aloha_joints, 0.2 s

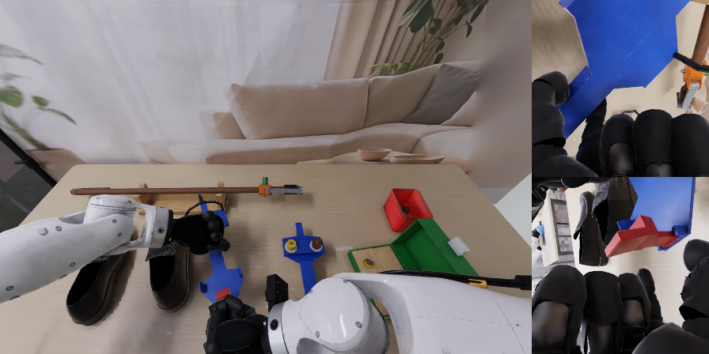R joints -40 -45 -3 -121 -127 -23 -10, 274 70 131, 53 19 -83, 35 -94 0, 38, tips -19 -126 203, 2 -175 207, -4 -124 119, -5 -129 104, 21 -117 96. L joints 40 -37 -11 -89 90 -28 22, 437 129 87, 2 -2 -100, 37 -93 3, 28, tips -18 138 204, 4 168 192, -4 128 108, 4 136 94, 15 128 80. Camera 161 -10 622, 70 1 -72, 0 -100 -1
[0.707, -0.643, -0.200, -1.555, 1.567, -0.482, 0.391, 0.30, -0.018, 0.138, 0.204, 0.004, 0.168, 0.192, -0.004, 0.128, 0.108, 0.004, 0.136, 0.094, 0.015, 0.128, 0.080, -0.692, -0.785, -0.059, -2.113, -2.209, -0.406, -0.181, 0.43, -0.019, -0.126, 0.203, 0.002, -0.175, 0.207, -0.004, -0.124, 0.119, -0.005, -0.129, 0.104, 0.021, -0.117, 0.096]

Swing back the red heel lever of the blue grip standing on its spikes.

[0.719, -0.669, -0.186, -1.511, 1.587, -0.467, 0.411, 0.00, -0.018, 0.138, 0.204, 0.004, 0.168, 0.192, -0.004, 0.128, 0.108, 0.004, 0.136, 0.094, 0.015, 0.128, 0.080, -0.692, -0.786, -0.061, -2.114, -2.210, -0.406, -0.183, 0.46, -0.018, -0.126, 0.203, 0.002, -0.175, 0.207, -0.004, -0.123, 0.120, -0.005, -0.129, 0.104, 0.021, -0.117, 0.096]
